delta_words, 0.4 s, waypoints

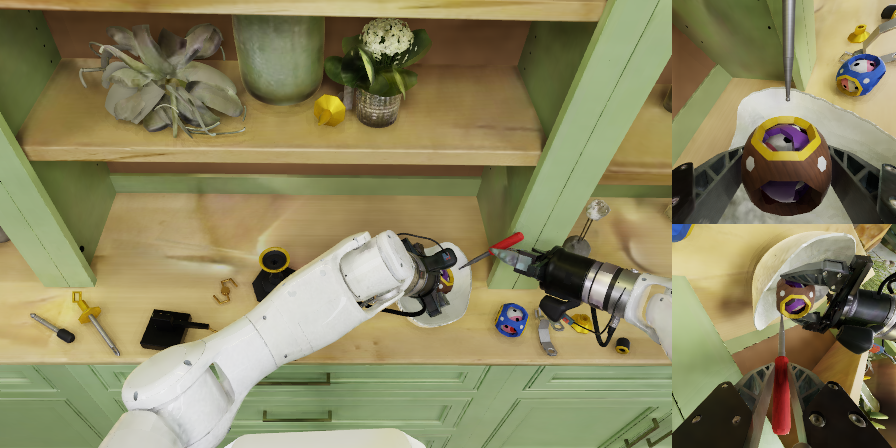R 311 732 571, -73 29 61, -65 -55 -51, 16. L 208 837 568, 49 75 45, 36 30 -89, 66. Camera 909, 2 76 65, 100 -2 0

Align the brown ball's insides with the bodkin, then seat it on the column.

R left 8 down 8 near 2 tipleft 1 close 16 L right 4 down 16 away 4 tipaway 0 close 6
